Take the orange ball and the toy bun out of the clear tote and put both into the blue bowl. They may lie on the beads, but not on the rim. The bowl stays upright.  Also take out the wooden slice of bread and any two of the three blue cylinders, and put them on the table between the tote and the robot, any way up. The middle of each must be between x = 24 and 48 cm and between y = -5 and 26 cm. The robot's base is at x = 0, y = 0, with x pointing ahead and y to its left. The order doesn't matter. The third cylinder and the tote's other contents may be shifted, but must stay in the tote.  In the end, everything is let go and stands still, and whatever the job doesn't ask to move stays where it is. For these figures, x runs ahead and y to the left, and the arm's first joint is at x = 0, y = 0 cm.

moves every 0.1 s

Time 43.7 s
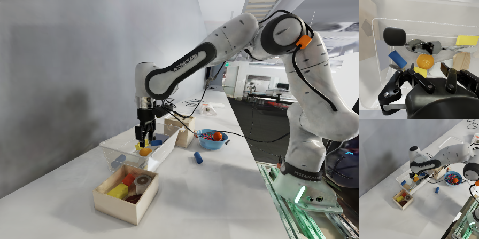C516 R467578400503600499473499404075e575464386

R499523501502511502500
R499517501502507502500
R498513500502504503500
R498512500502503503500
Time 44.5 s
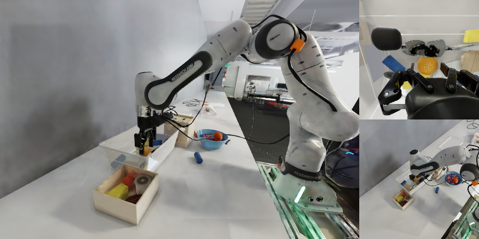C516 R467586400503600498467499406075e572467386

R499510500502502503500
R499507500502502503500
R499505500502502503500
R500503500502502502500
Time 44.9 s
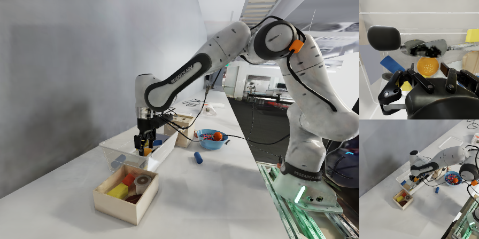C516 R467588400502600498467499406075e571467386

R500503500502502502500
R501502500
R501501499
hold
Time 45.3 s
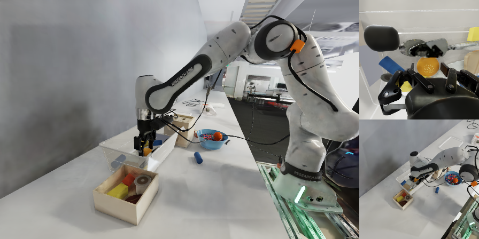C516 R467589400501600500465500406075e571467385

R501498500
R501498501
R501497501
R501497500
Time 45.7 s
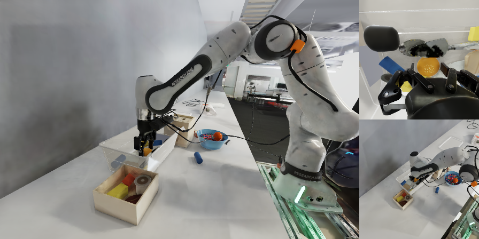C516 R467589400501600500465500406075e571467385

R501498499
R502498499
R502499499
hold
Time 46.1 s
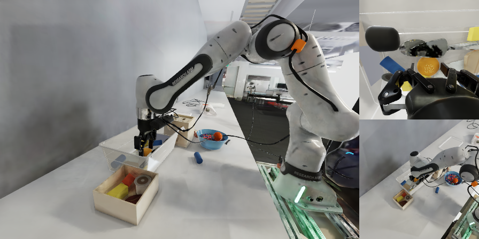C516 R467588400500600500465500406075e571467385

hold
hold
R500501499500500500460
R500500500500500500460
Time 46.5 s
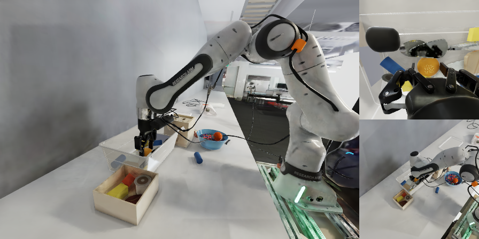C516 R467588400501600500465500406066e572467385

R500500500500500500460
R500500500500500500460
R500500500500500500460
R500500500500500500460
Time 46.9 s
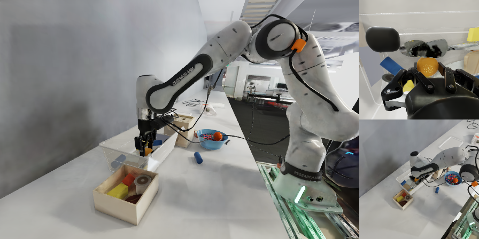C516 R467588400501600500465500406061e572467385

hold
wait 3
R500478500
R500457500
R500436500
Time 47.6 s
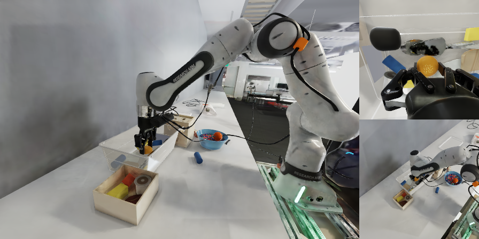C516 R467583400500600500465500406061e574465385

R501423500
R501420500
R501422500
R500448500
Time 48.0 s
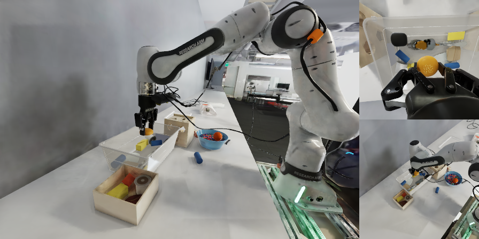C516 R467560400499600500465500406061e581458384

R499472500
R498492500
R497503500
R496504501
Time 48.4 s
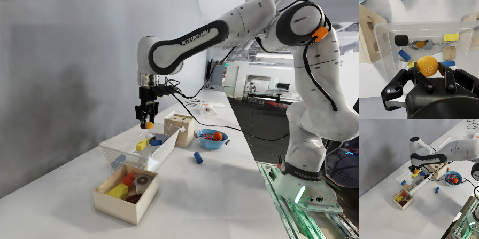C516 R468555400499600500465500406061e584457383

R495503501
R494501501
R495500501
R497499501
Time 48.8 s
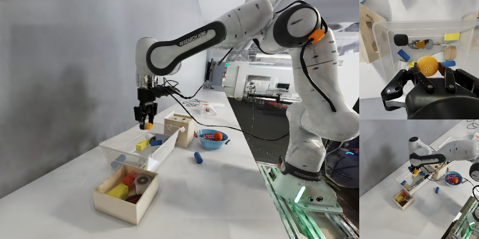C516 R467556400501600500465500406061e582458384

R499499501
hold
hold
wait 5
R514497507
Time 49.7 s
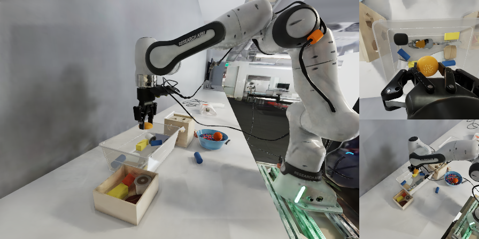C516 R467555400501600500465500406061e582458384

R528495514
R539492518
R548490521
R552488521
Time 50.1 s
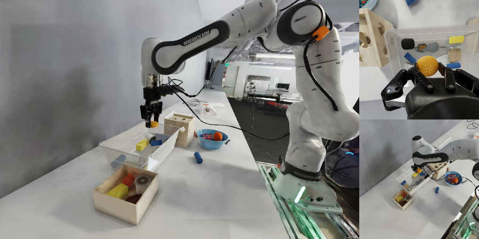C516 R474554405502600500463501407061e587455384

R552488521499497502490
R553489520499497502490
R552491520500497503490
R550492519500498503490
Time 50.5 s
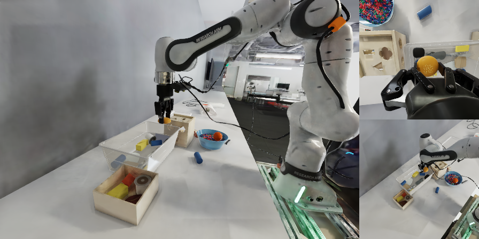C516 R488551412504600500463501407061e597450384

R550494519500498504490
R550495520500497504490
R549496520501497504490
R549498521501497504490
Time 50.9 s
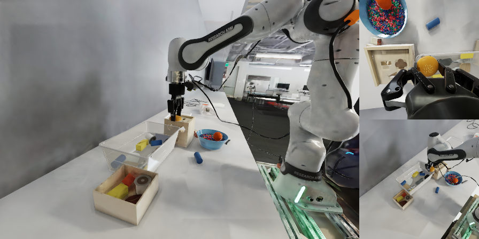C516 R501549419504600499463500407061e607446384

R549499521501497504490
R548500521501497503490
R548501522502497503490
R548502522502497504490
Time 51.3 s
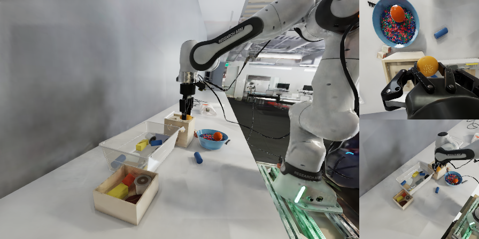C516 R514549425504600498463500407061e616444383

R547503521502497504490
R547505521502497504490
R547507521502497504490
R545508520502497504490
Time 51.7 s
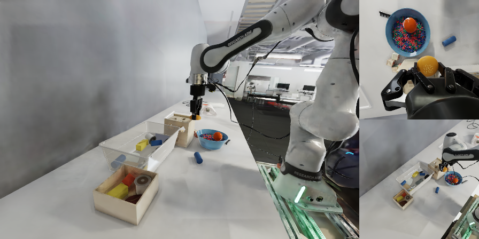C516 R526550432503600498463499407061e625443383

R543515520502497503490
R541521519503497503490
R538525518503497503490
R531533514503497503490
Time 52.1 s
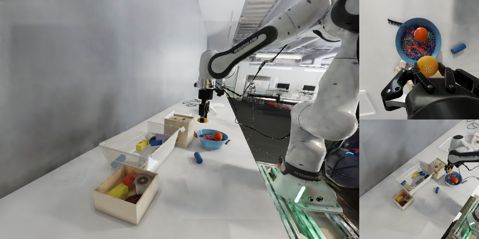C516 R538556438503600498463499407061e630443382

R525538511502497503490
R519540508502497503490
R513532506502497503490
R508529506503497502490
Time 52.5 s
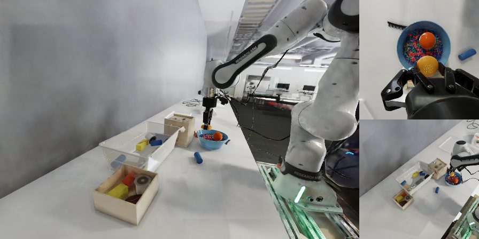C516 R543566439502600498463499407061e629443383

R503526506503497502490
R501525506503497502490
R501523506502497502490
R501521506502497502490
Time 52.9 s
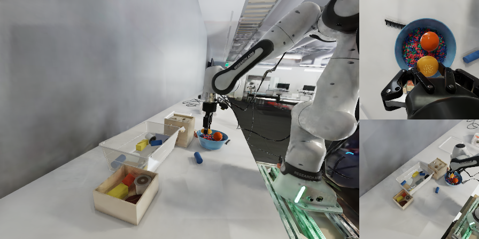C516 R544572440502600499464499407061e626443384

R501518505502498502490
R501516505502498502490
R500514504501498502490
R500514504501498502490
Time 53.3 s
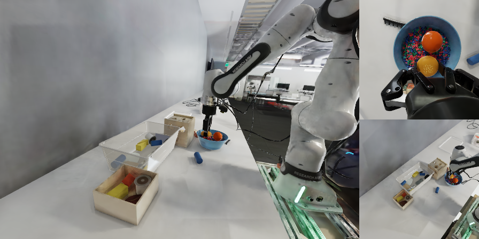C516 R544576440503600499464500407061e624444385

R500513504501498503490
R500510503501498503490
R500508502501498503490
R499505502501498503490
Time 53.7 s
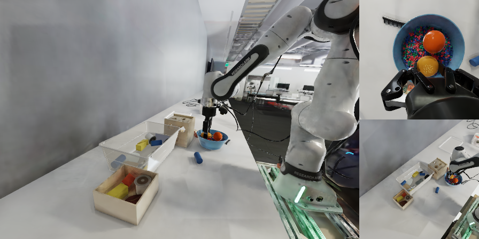C516 R544578440503600499464500407061e622444386

R499504502501498503490
R499504502501498503490
R499504502501498503490
R500504501
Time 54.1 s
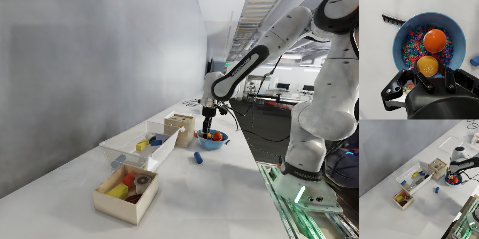C516 R544578441501600500465500406061e622444386

R501502501
hold
hold
hold
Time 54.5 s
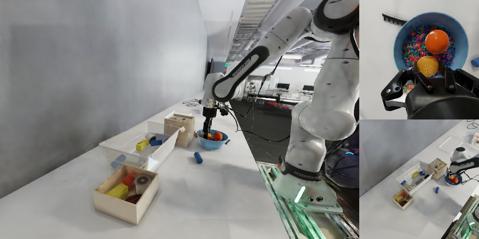C516 R544579441500600500465500406061e622444386

R499499498
hold
hold
hold
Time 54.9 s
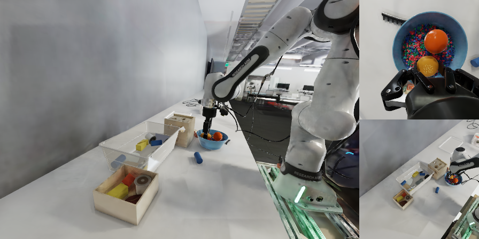C516 R544579441500600500466500406061e622444386

hold
R500499500500501500514
R500499500500501500511
R500499500500500500511
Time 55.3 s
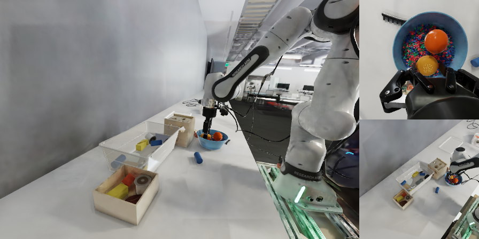C516 R544579441500600500466500406070e622444386

hold
hold
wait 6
R500476500
R500453500
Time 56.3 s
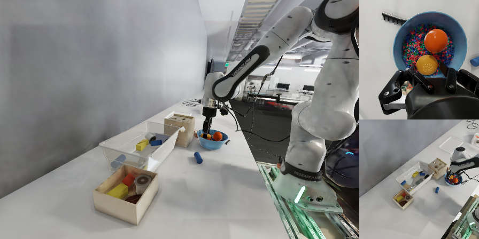C516 R544577441500600500466500406072e624444385

R500432499498500501500
R500419499498499501500
R491422491497499502500
R480430483497498502500
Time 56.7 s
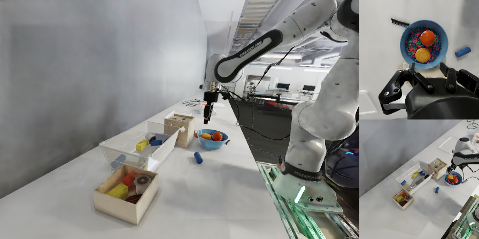C516 R542555440496600498466497406072e635443380

R469455476496498501500
R461477472496498500500
R457494471496499499500
R468503479497499497500
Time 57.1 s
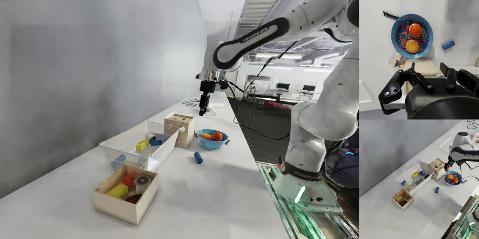C516 R532545432493600496469494405072e637443379

R466507481497500497500
R463508481497500498500
R457508478497500499500
R464507484
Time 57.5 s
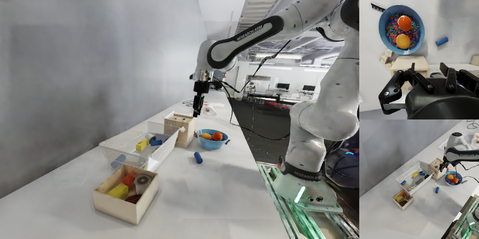C516 R524546425493600493470491405072e631443380

R461507483498500499500
R458508483498500500500
R452508479498500500500
R460508484
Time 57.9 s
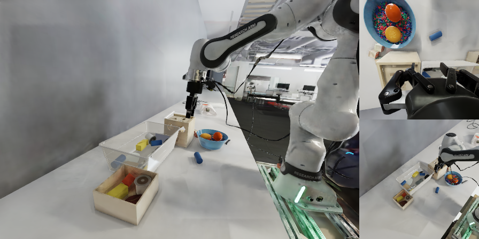C516 R514547419492599491471489405072e625443381

R459509483498500500500
R457509482
R452509479498500501500
R460509483
